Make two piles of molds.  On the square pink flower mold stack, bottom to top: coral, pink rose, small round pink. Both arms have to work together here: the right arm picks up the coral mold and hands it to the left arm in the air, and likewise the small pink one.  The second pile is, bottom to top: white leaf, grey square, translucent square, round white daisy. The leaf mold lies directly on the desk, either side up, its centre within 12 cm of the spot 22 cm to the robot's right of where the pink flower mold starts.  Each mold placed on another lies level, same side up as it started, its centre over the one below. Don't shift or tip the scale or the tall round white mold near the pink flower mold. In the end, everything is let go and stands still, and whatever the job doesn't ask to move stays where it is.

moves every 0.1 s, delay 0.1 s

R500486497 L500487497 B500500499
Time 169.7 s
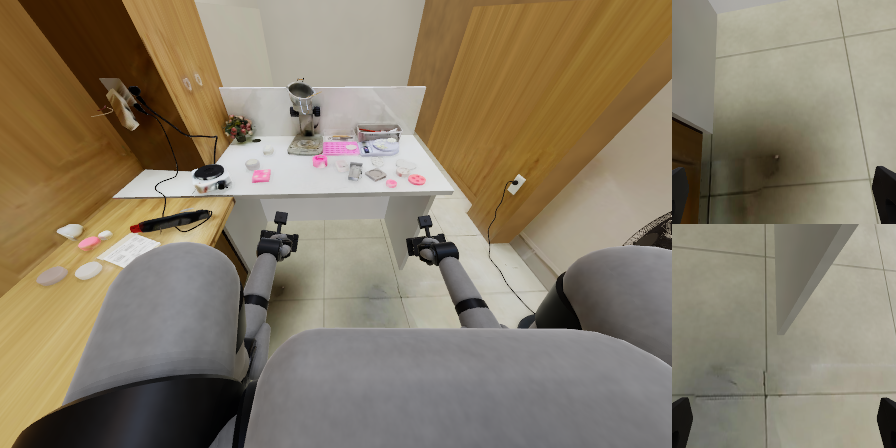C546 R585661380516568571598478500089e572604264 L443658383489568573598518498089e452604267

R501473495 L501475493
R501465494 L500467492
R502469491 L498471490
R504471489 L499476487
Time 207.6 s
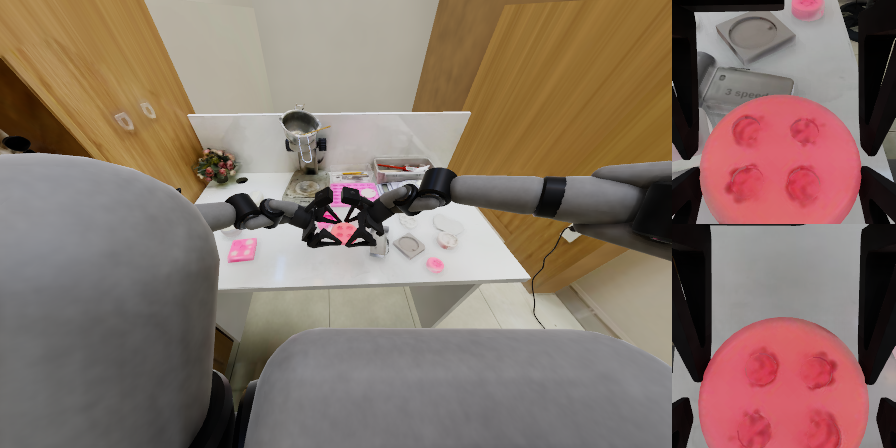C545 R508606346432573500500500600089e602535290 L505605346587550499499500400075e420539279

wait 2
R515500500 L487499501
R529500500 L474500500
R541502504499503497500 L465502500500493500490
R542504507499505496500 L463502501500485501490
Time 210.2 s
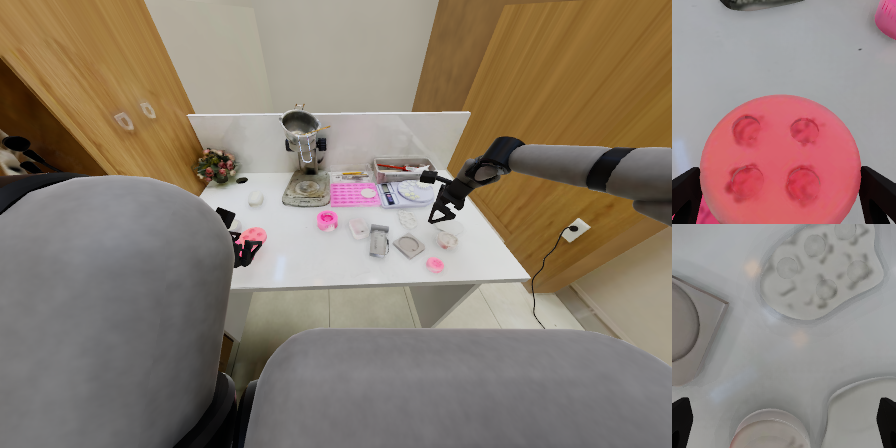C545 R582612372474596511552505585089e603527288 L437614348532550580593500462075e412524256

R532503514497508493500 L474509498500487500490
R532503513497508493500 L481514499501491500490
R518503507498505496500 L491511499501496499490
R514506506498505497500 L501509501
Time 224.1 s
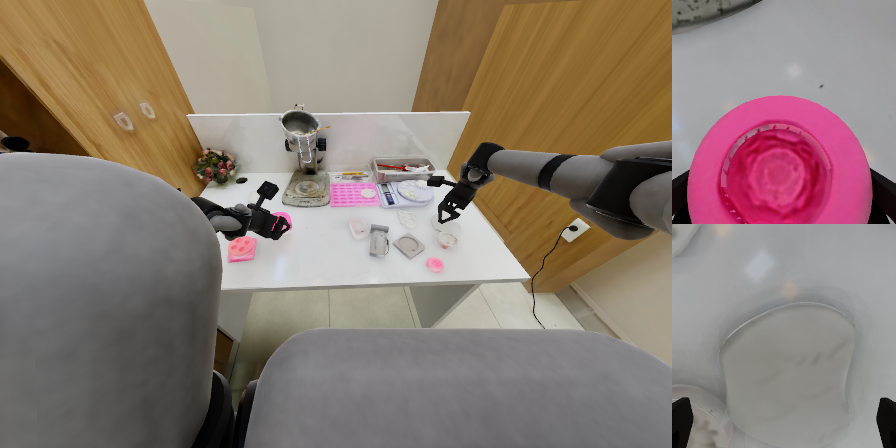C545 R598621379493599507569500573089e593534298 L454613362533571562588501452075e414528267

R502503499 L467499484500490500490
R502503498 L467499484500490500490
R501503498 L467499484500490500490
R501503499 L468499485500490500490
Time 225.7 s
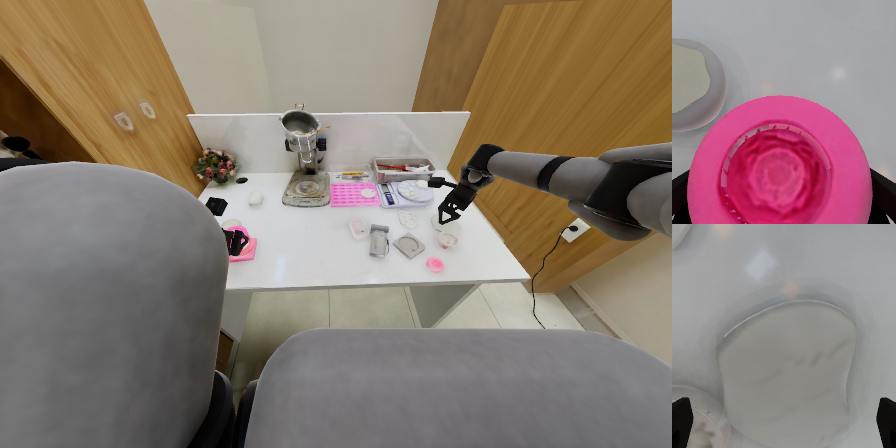C545 R598622379493599507569500572089e593534298 L426615350514571569598500480075e412521256

L501511500
L502509500
L503505501
L502503501
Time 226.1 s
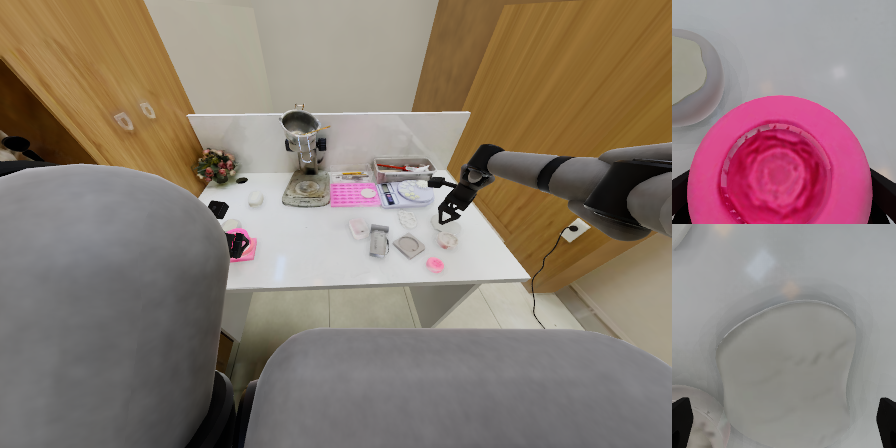C545 R598622379493599507569500572089e593534298 L426618350514571569598500480075e412522257

L502503500
L502503500
L502502501
L502502500
hold
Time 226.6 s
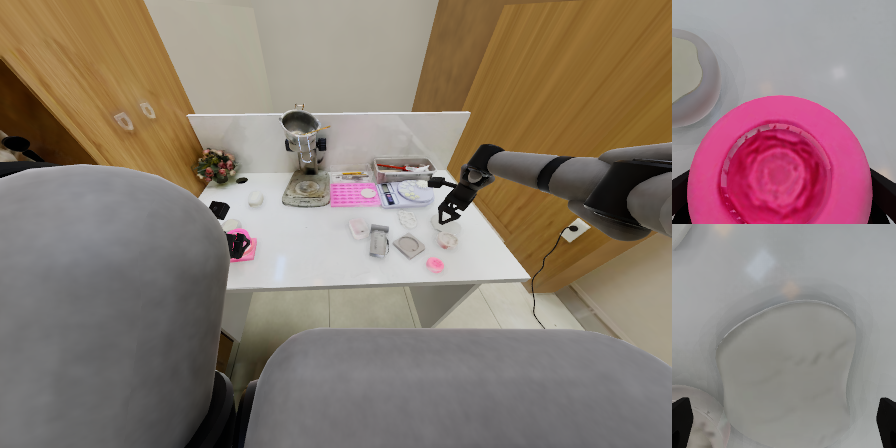C545 R598622379493599507569500572089e593534298 L426618350514571569598500479075e412522257

hold
hold
L500500500500500500516
L500500500500500500516
L500500500500500500514
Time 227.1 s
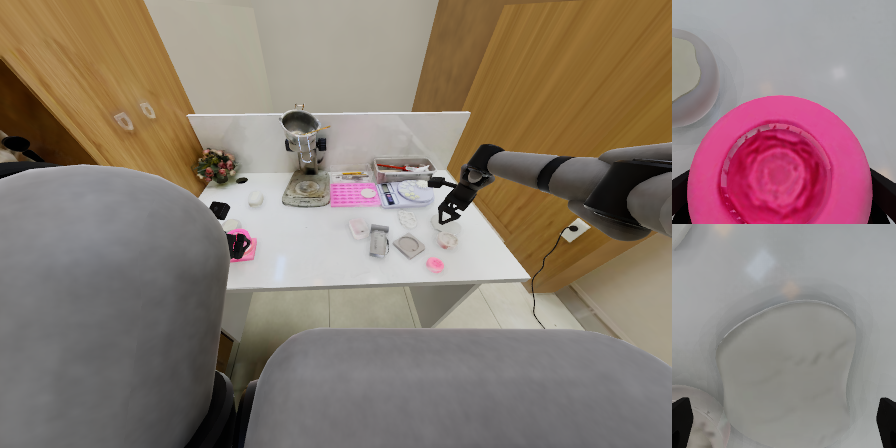C545 R598622379493599507569500572089e593534298 L427618350514571569598500479086e412523257

hold
hold
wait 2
R501507500 L500497498
R501515500500498500500 L500493495
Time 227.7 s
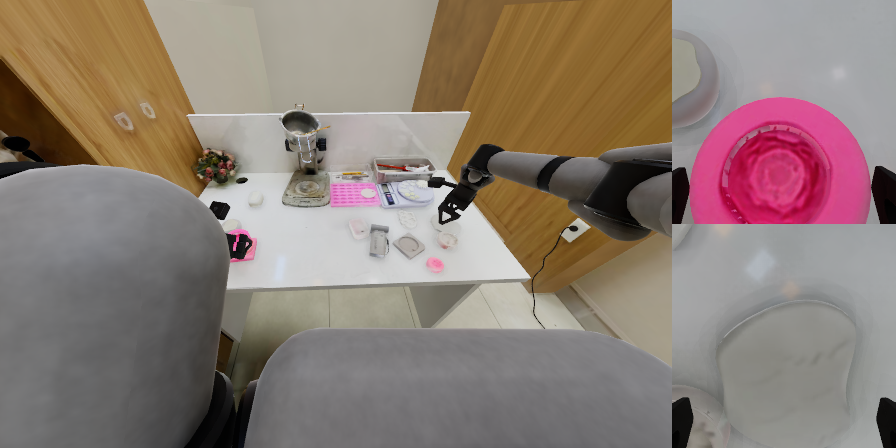C545 R599622380492599507569500572089e593535298 L427618350514571569598501479088e412522257

R500519499 L500490493
R499519498 L498488492
R499516501 L496483492501499500500
R499514502 L496480490503499500500
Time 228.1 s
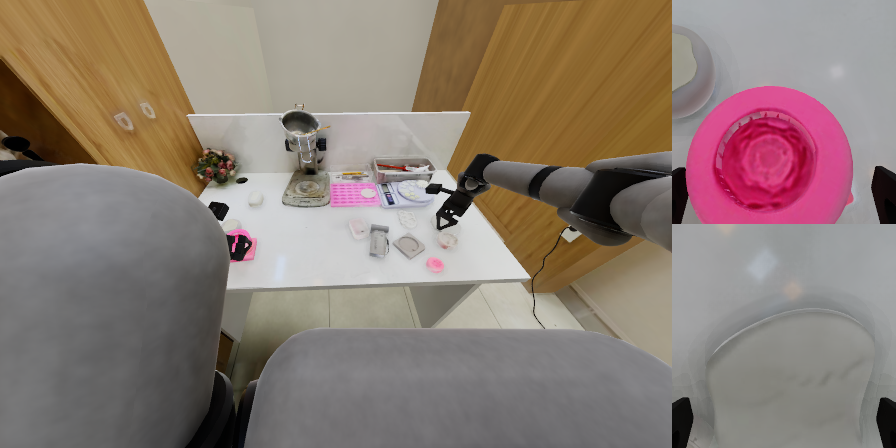C545 R598629379492599506568502574089e592538299 L427616347515571569598500479088e413520255

R499509502 L494477486504499499500
R500503501 L493477486505500499500
R501500502 L494479488505500499500
R502500501 L497487493
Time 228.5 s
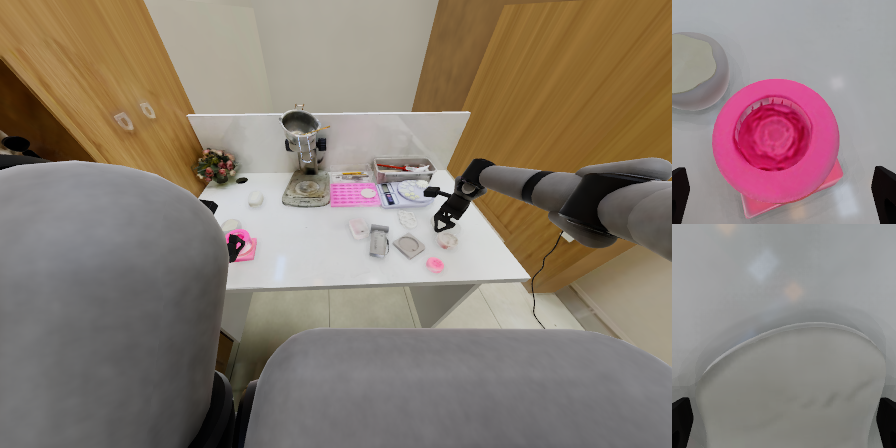C545 R598632379491599505568502574088e591540300 L425608342514566574598500480088e414514249

R502500501 L499489495502501500500
R501500501 L499488495503501499500
L498488494
L498490494
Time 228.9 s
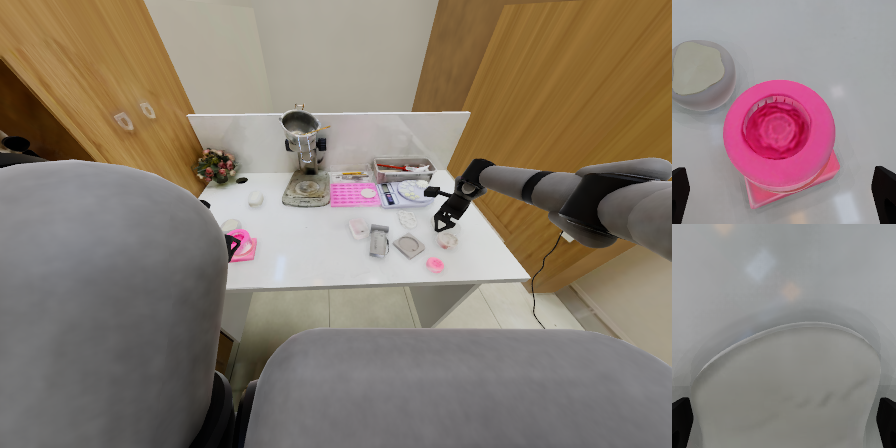C545 R598632379492599506568501574088e591540300 L424606339515564575598500480088e414511246

L499489496502500500500
L499489496
L498491495502500499500
L499491496
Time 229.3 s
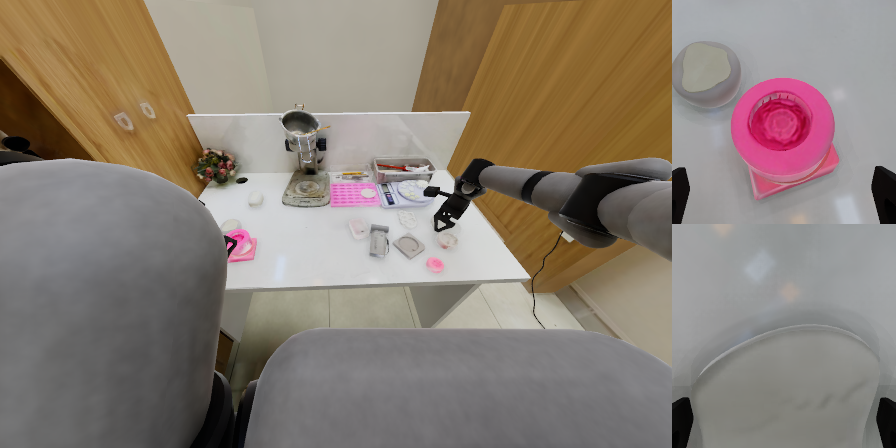C545 R598632380492599507568500574088e591540300 L424603338515563576598501480088e415509244

L500494498
L501495500
L501496500
L501496500
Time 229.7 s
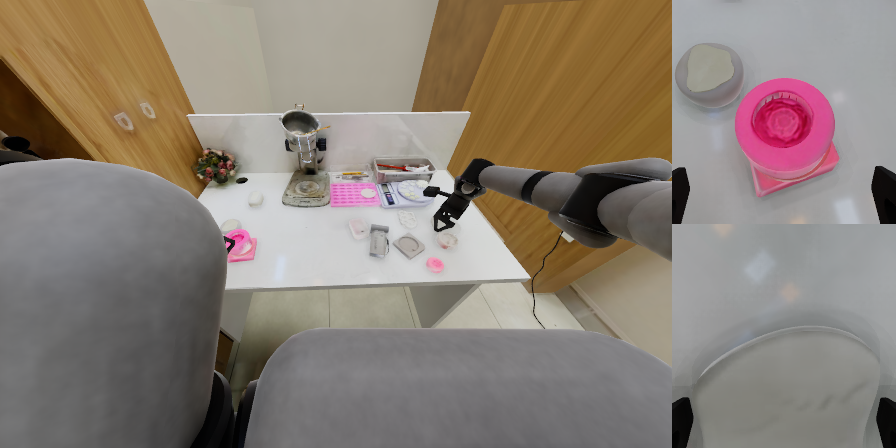C545 R598632380492599507568500574088e591540300 L424602337515563577598500481088e416508243

L501496500
L501496500
L500498500
hold
hold
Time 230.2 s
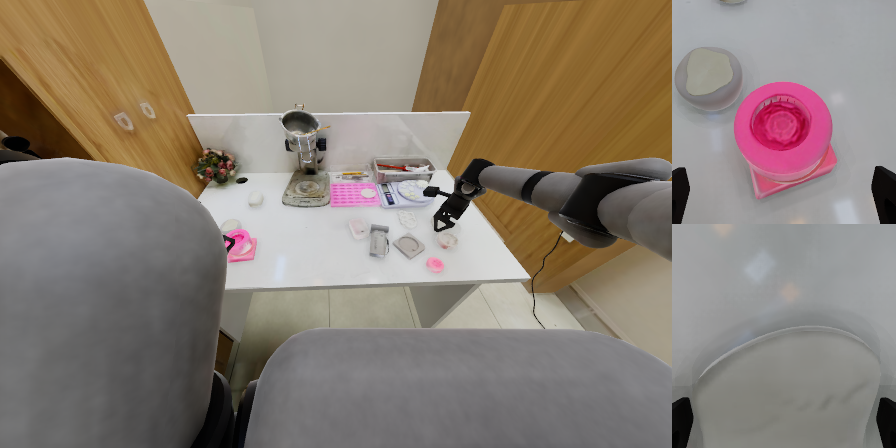C545 R598632380492599507568500574088e591540300 L424601337516562577598500480088e416508243

hold
R500500500
R501501500
R500501500500500500460
R501500500500500500460
R502500501500500500460
R501500501500500500460
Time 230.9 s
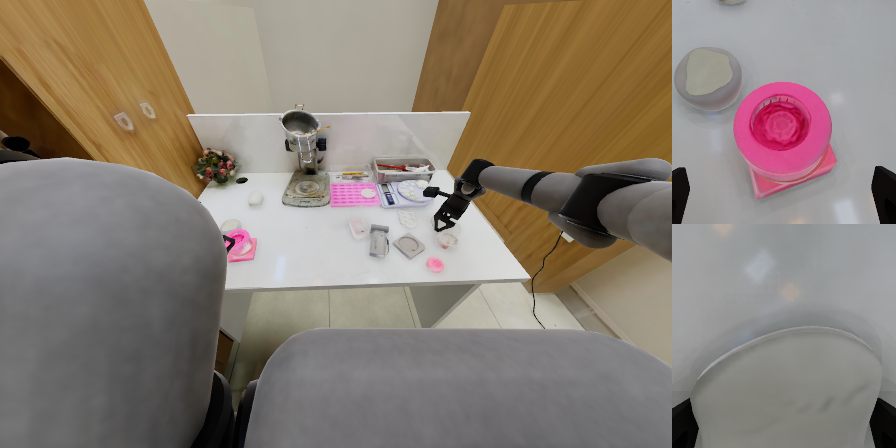C545 R598632379492599506568501574081e591540299 L424602337516562577598500480088e416508243

R501500500500500500460
R501494500
R501487500
R499488501
R501490502
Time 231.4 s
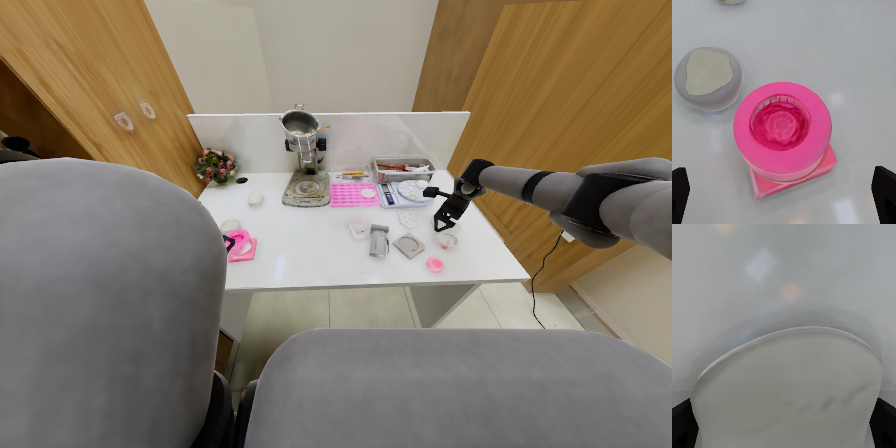C545 R597631379492599506567501574081e591540299 L424602337516562577598500480088e416508243

R501493501
R501495500
R500496501
R500495501
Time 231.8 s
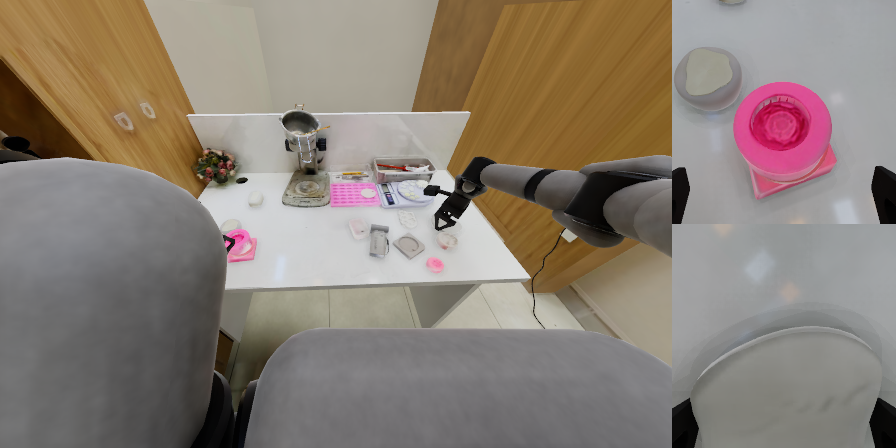C545 R598630379492599507567500574081e591539299 L424602337516562577598500480088e416508243

R500496501
R500497500
hold
hold
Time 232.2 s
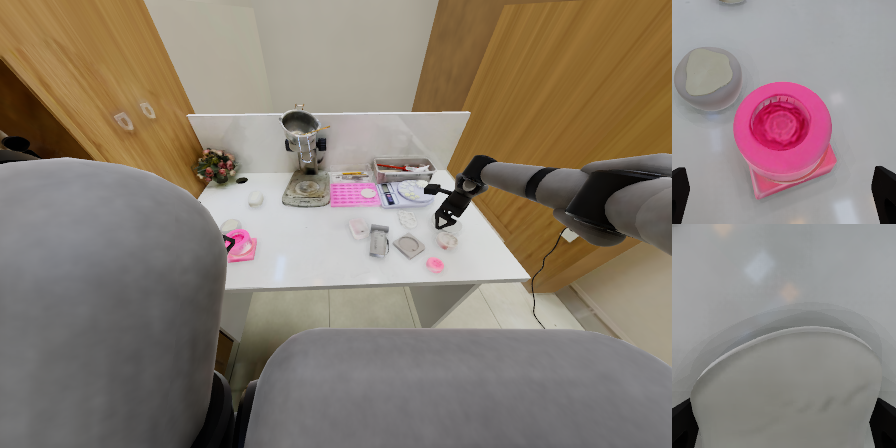C545 R598629380492599507567500574081e592538299 L424602337516562577598500480088e416508243

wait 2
R500485500
R499471500
R493465501501498500490
R486469498502497499490
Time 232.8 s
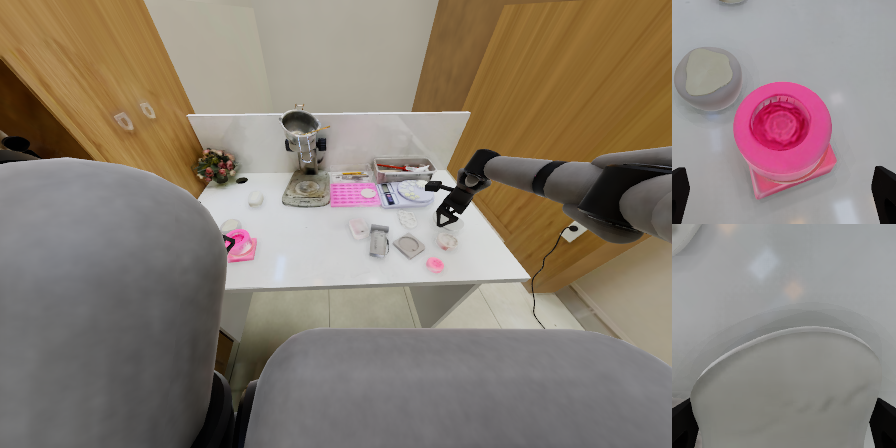C545 R597623379492599506567501574081e593535298 L424602337516562577598500480088e416508243

R475485492501494500490
R471496491501493499490
R471500490501493499490
R470500491501493499490
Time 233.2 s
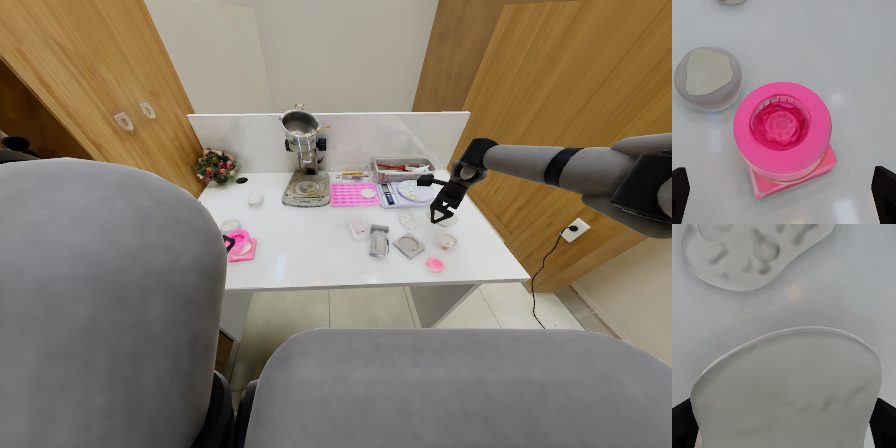C545 R586618375491599505560502580081e596530295 L424602337516562577598500480088e416508243

R470498492501493499490
R470498492502493499490
R468499492502492499490
R469500491501492500490
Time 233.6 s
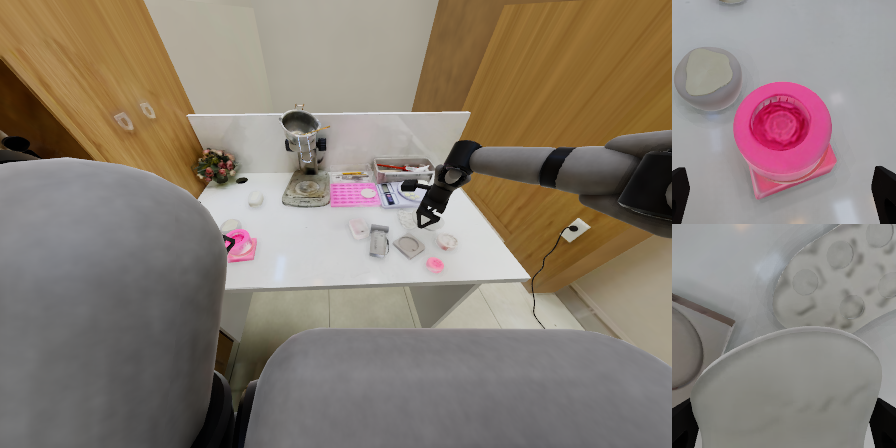C545 R573618370490599504552502586081e596529295 L424602337516562577598500480088e416508243

R469500492501493500490
R466499492502493499490
R463499492502492499490
R461499491502491500490
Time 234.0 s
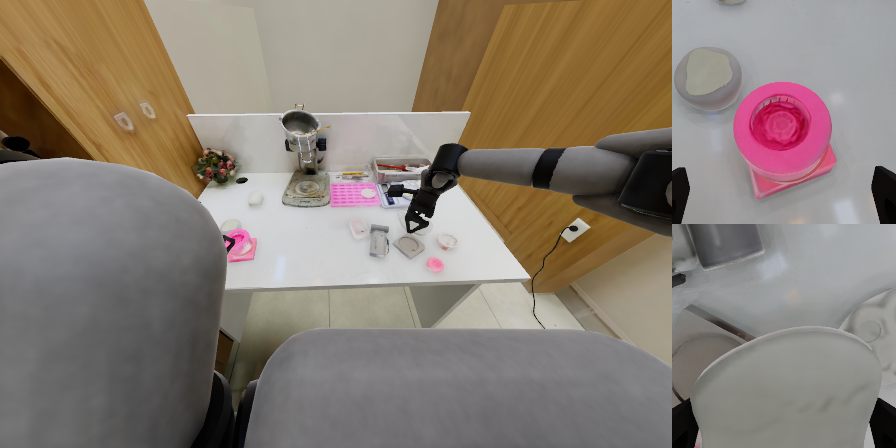C545 R560618365491600503542502591081e595528295 L424602337516562577598500480088e416508243

R463499492502491500490
R465500492501492500490
R464499492501492500490
R462499491502491500490
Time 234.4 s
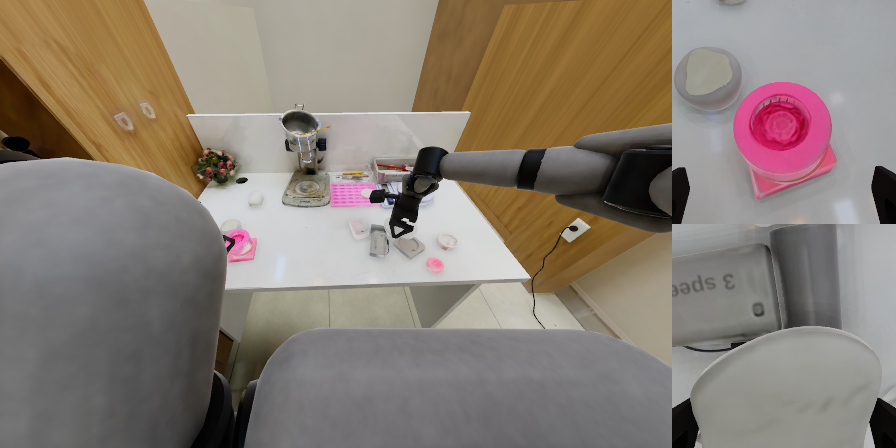C545 R547618361490600501532502595081e591529297 L424602337516562577598500480088e416508243

R461499491502491500490
R462500491502492501490
R463500491502492501490
R463500490501492500490
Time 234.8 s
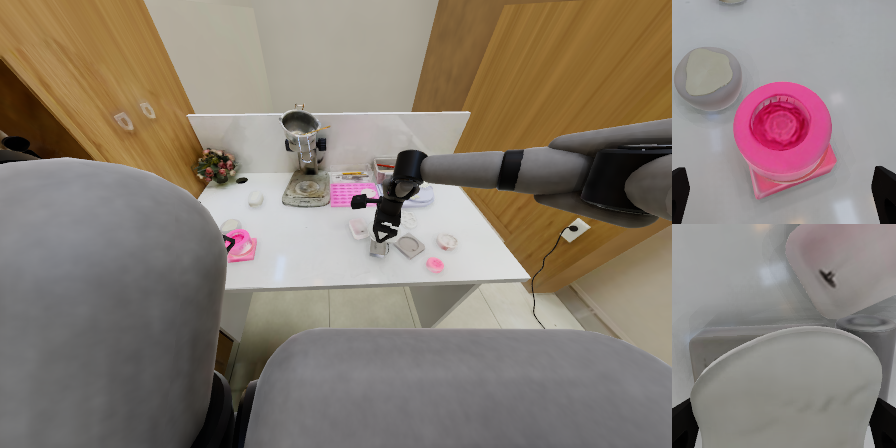C545 R535618357490599501523501597081e588530300 L424602337516562577598500480088e416508243

R462501489501491500490
R461499491502491500490
R462498491502491500490
R463499492502491500490
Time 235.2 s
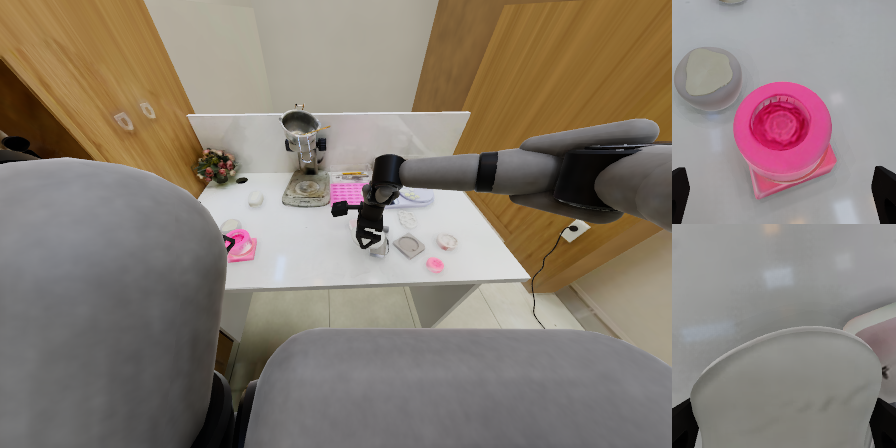C545 R519619351490599499511502599081e581531303 L424602337516562577598500480088e416508243

R462499491502491500490
R462499490502492500490
R463499491502492500490
R464500492502492500490
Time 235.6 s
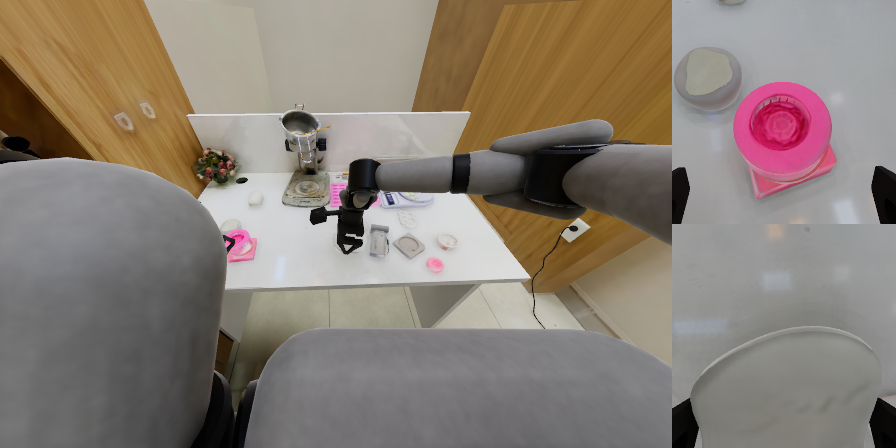C545 R507618347490599498501502600081e574532306 L424602337516562577598500480088e416508243

R466504492501492500490
R467507491501492501490
R479506494500494501490
R487513497500497501490
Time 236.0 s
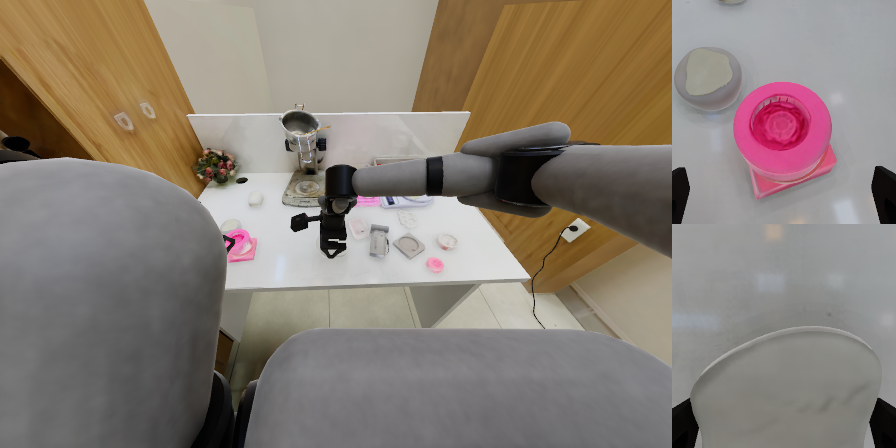C545 R496619344490600499491500600081e566534308 L424602337516562577598500480088e416508243

R494519499
R494518498
R493515499
R493512503
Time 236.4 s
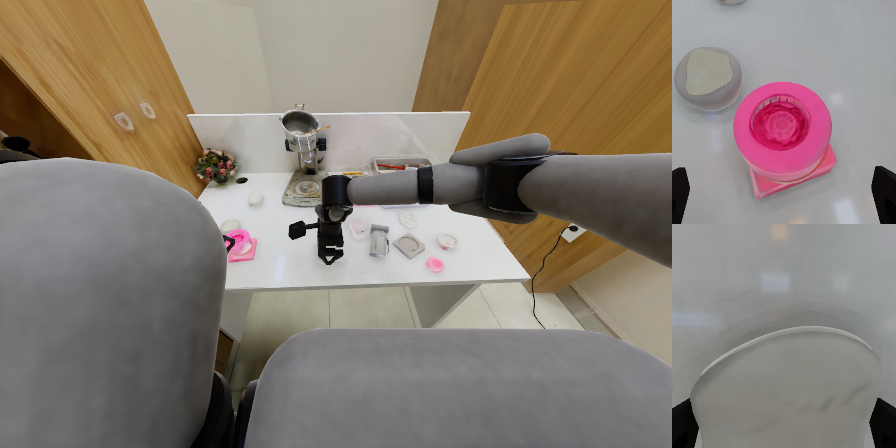C545 R494625343491600497490502600081e564537308 L424602337516562577598500480088e416508243

R495512502
R495511501
R495508501
R495507501
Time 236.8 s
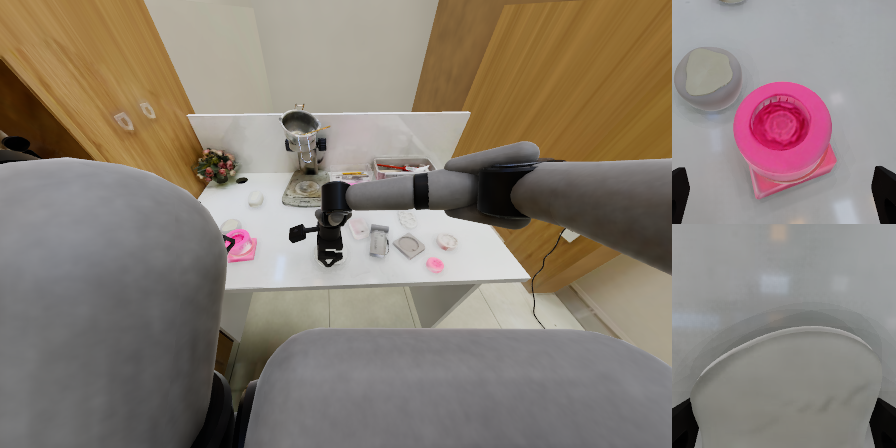C545 R494629343491600497491502600081e563540308 L424602337516562577598500480088e416508243

R495508501
R495509502
R495507501
R495504501
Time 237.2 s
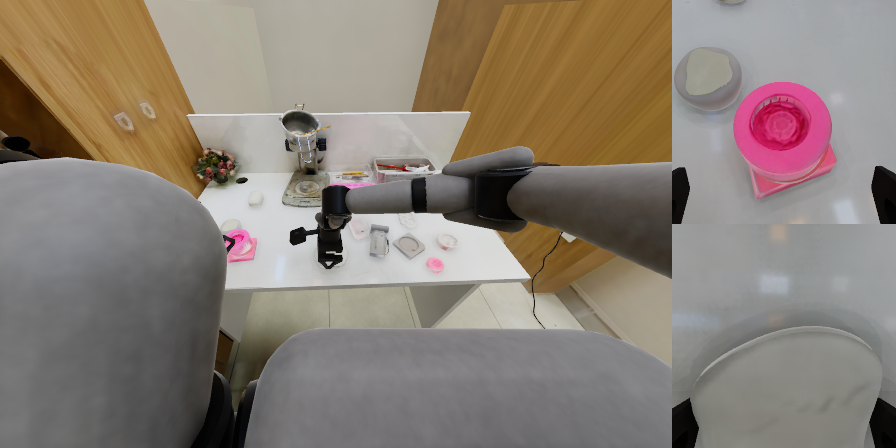C545 R494631343491600497491502600081e563541308 L424602337516562577598500480088e416508243

R495501502
R495501502
R495501502
R496501501
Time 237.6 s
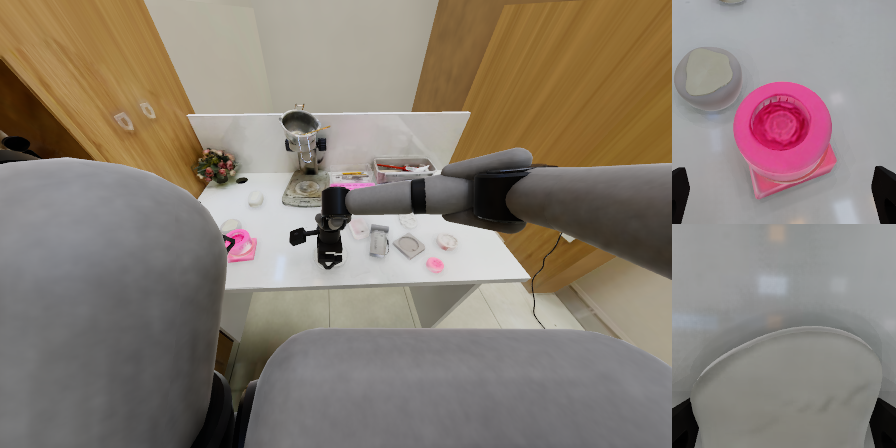C545 R494632343490599498490501599081e562541308 L424602337516562577598500480088e416508243

R498501500
hold
hold
R499500500500500500514
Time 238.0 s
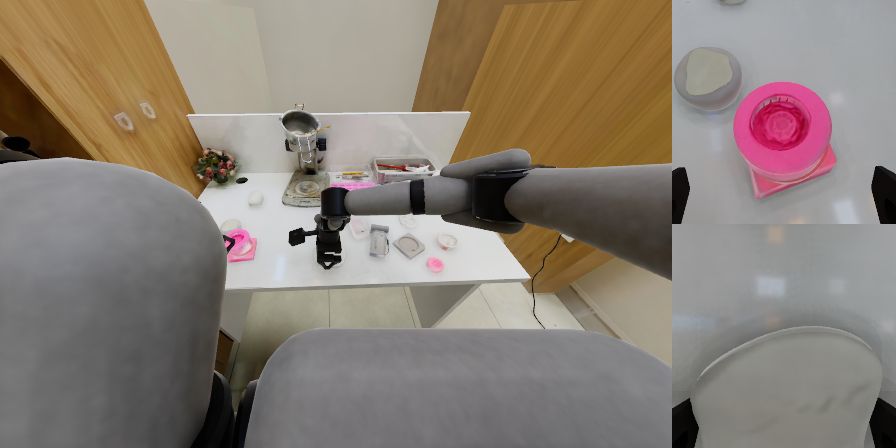C545 R493632343490599498490501599081e562542308 L424602337516562577598500480088e416508243

R499500500500500500509
R499500500500500500509
R499500498
hold
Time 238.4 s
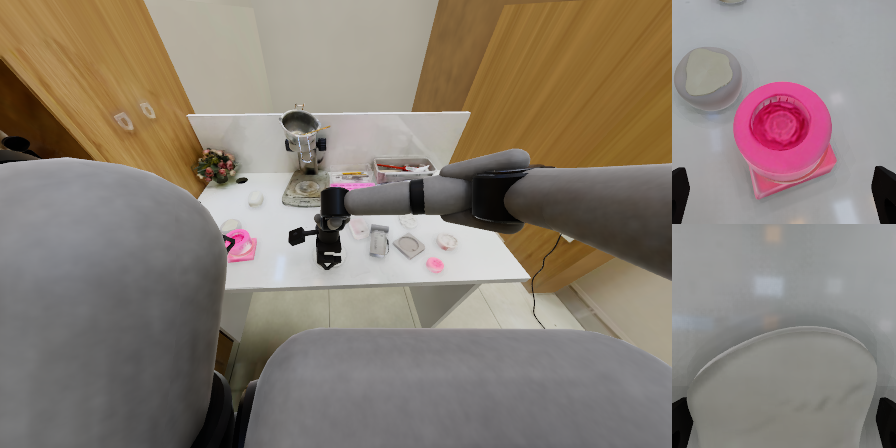C545 R493632344490600499490500599088e562541308 L424602337516562577598500480088e416508243

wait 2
R500496499
R501491499
R502487500
R503484501
R506475504
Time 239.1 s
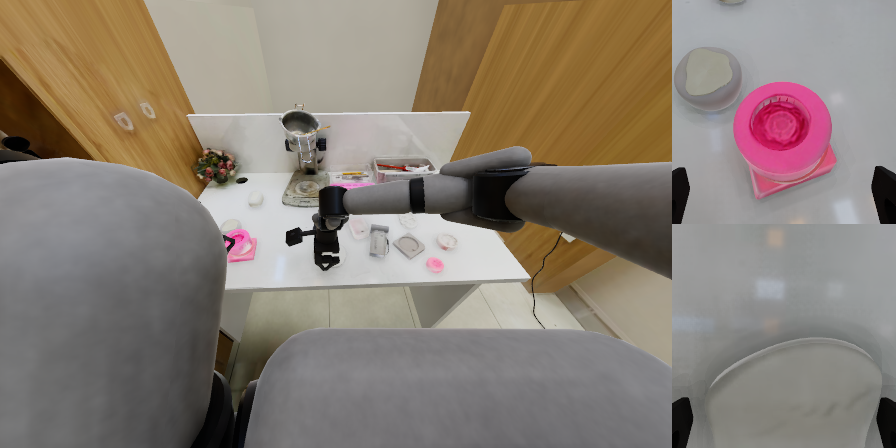C545 R492630342489599498488500599089e562540308 L424602337516562577598500480088e416508243

R507467504
R514465504501502501500
R523469502501504503500
R537483502502507504500
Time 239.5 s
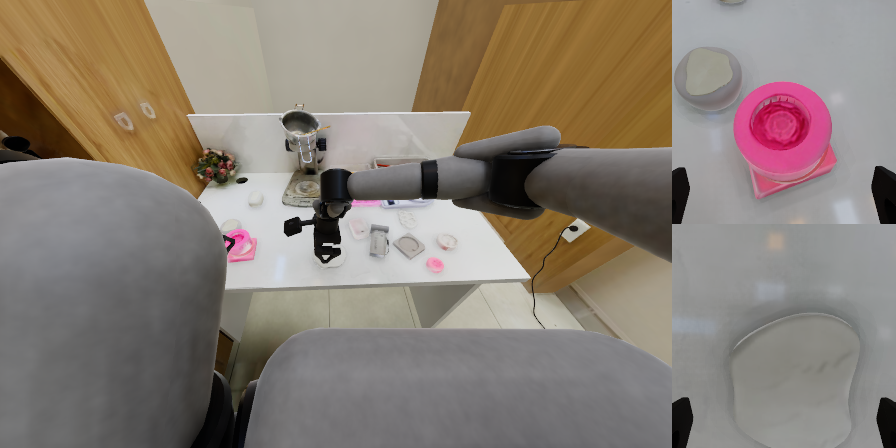C545 R494618341486599497489501599089e569534307 L424602337516562577598500480088e416508242

R543492505503509505500
R543497502502509506496
R541498500502508507500
R540498499502508507500
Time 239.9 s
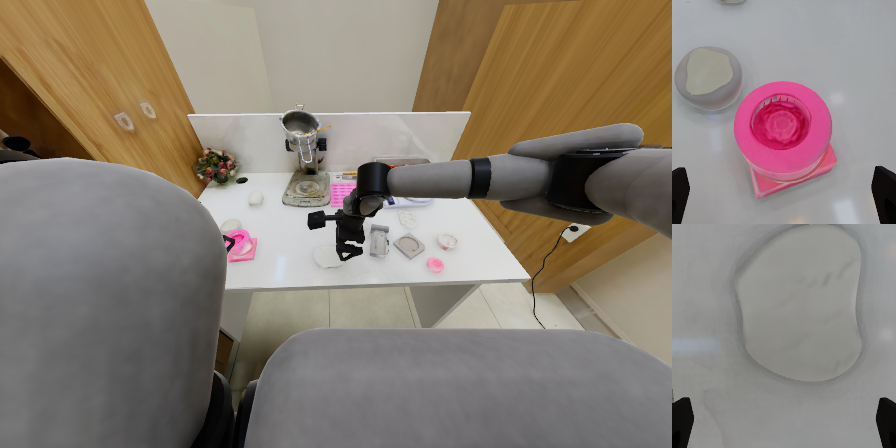C545 R507616341479598502498498600087e583532302 L424602337516562577598500480088e416508243

R540497500502508507500
R541497500502508507500
R540497499502508507500
R540497499502508507495
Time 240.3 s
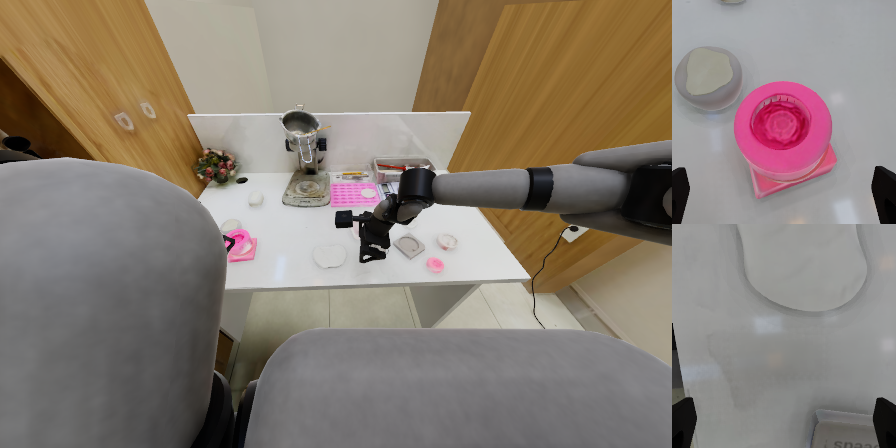C545 R521615339469595506507496600085e598530292 L424602337516562577598500480088e416508243

R540497499502508507495
R541498499502508506495
R541498498501508506500
R540497497501508506500
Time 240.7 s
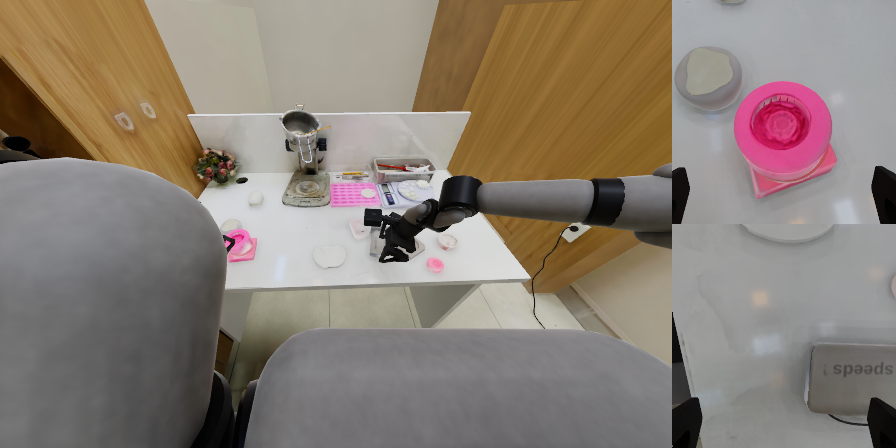C545 R535615338460591511516495599079e608527280 L424602337516562577598500480088e416508243

R541498496501508506500
R540499495501508507500
R540499494501508507500
R540499494501508506494
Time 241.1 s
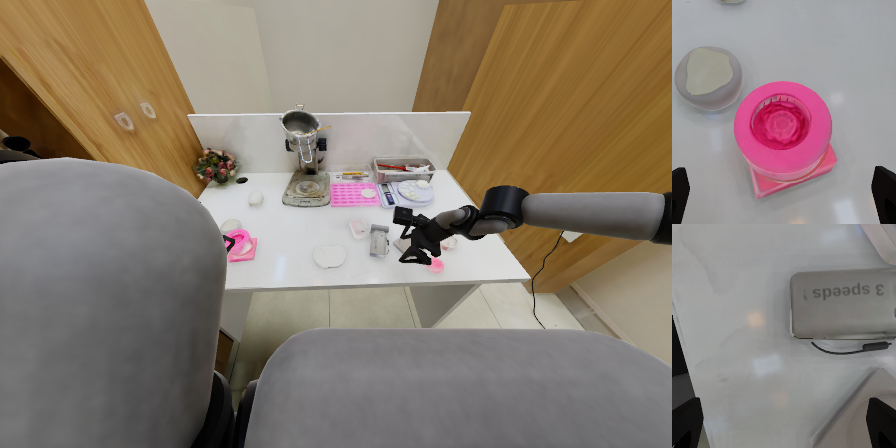C545 R549614337452586518526495596079e614523269 L424602337516562577598500480088e416508243

R541499494500508506494
R542499494500507506495
R542500494500507506500
R541499494500508507500
